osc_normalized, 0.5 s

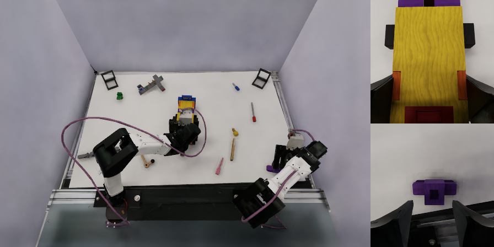R 128 -422 77, 49 -8 -87, -17 -99 -1, 59. L 317 9 60, 86 -7 -50, -8 -100 0, 84. Camera -184 -1 961, 51 1 -86, 0 -100 -1

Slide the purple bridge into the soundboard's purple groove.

[0.039, -0.008, -0.106, 0.000, 0.000, 0.000, -0.28, 0.000, 0.000, 0.000, 0.000, 0.000, 0.000, 0.07]
